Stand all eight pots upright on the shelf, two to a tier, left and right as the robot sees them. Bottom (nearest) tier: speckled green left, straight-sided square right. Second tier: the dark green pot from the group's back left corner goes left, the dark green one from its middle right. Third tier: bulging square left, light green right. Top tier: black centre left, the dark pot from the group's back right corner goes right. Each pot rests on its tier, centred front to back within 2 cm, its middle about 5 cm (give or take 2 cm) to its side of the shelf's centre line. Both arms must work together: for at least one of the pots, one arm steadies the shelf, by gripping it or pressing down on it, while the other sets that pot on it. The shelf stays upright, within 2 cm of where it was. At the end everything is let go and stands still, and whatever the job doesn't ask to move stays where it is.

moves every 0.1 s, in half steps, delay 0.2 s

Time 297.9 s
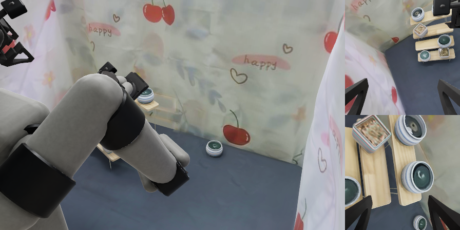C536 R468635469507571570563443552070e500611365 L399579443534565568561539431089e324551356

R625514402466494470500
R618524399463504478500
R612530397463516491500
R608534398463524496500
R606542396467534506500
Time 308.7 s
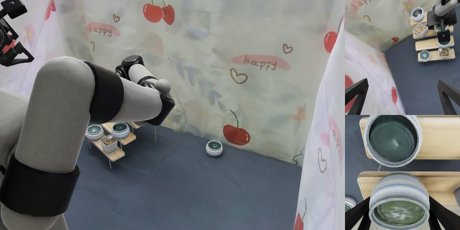C536 R462658478510599509433500574064e487587390 L399579443534565568561539431089e324551356

hold
hold
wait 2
R496484497
R491468491
R484448486
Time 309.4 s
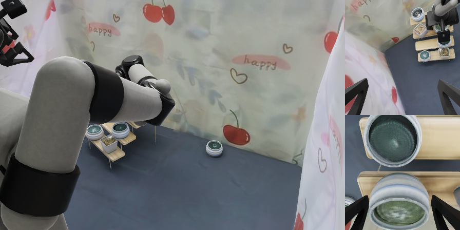C536 R461658478510599509432500574078e488586390 L399579443534565568561539431089e324551356

R488436483
R502444480505502493500
R513456476509500491500e539456475
R536480467519498492500e557460457
R555488471529498492500
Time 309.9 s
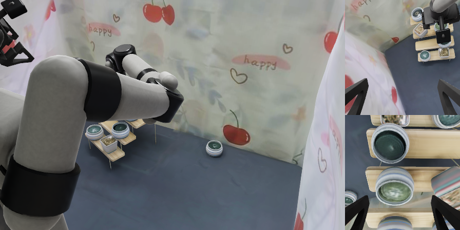C536 R456645473511599513430498572078e495582385 L399579443534565568561539431089e324551356

R574490463540500501500
R577492454546500512500
R584502459541516525500
R587516469530532535500
R576526479519540540500
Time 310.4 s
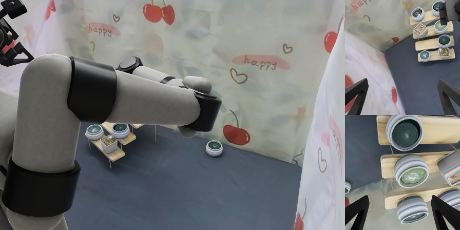C536 R467641466503588547431468565078e511579368 L399579443534565568561539431089e324551356

R565524484515544540500
R557524491509546541500
R549528490505546542500
R550528494503548540500e504552465
R550528494501548538500e500554470
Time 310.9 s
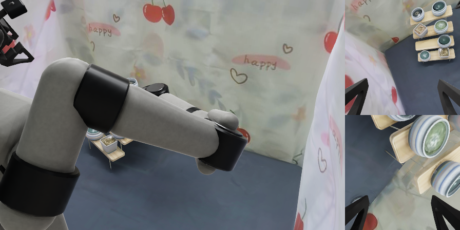C536 R482646464492580559475441577078e518587353 L399579443534565568561539431089e324551356

R545532492499548540500
R541534493499548540500
R544530497499548538500
R540530497499548538500
R538530499499548538500
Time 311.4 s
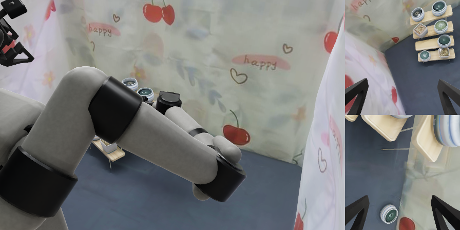C536 R495651464492577564528440575078e517599347 L399579443534565568561539431089e324551356

R534532500499548538500
R536534500499548538500
R540536499499548538500
R542540499499550538500
R540540499499550540500
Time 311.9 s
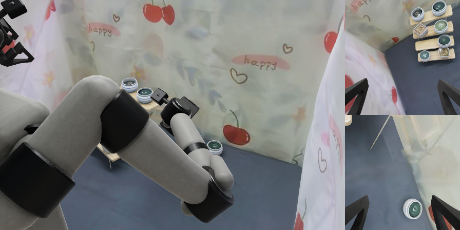C536 R505656465495573568573456553078e512611346 L399579443534565568561539431089e324551356

R538542501501548540500
R543542503503548538500
R547546502504550536500
R547548502506550533500
R549556504508550529500
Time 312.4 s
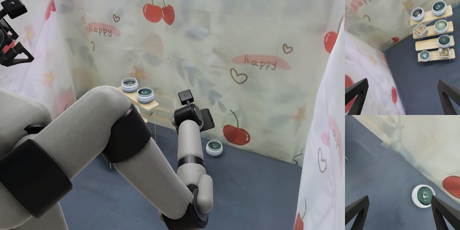C536 R519664467503570572598482513078e502624350 L399579443534565568561539431089e324551356

R553558506509548527500e430540537
R548554510512542517500
R544546513511536507500
R526536511506522503500
R521522505504516501500
